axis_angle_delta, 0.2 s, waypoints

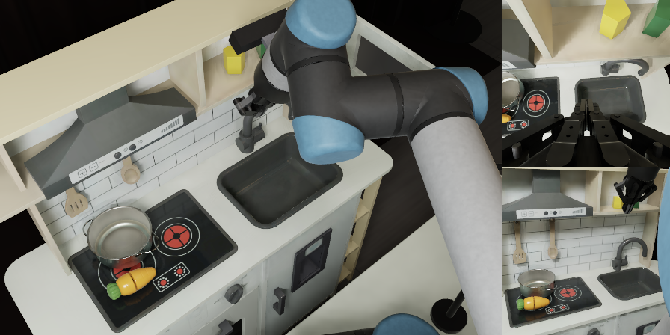R 401 -29 296, 46 -6 -88, -7 -100 3, 1. Camera -91 380 914, 50 -40 -77, -62 -78 0

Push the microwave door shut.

position: -0.2 -7.5 4.8; rotation: 0.14 0.43 0.89 7.7; gripper: 0.0
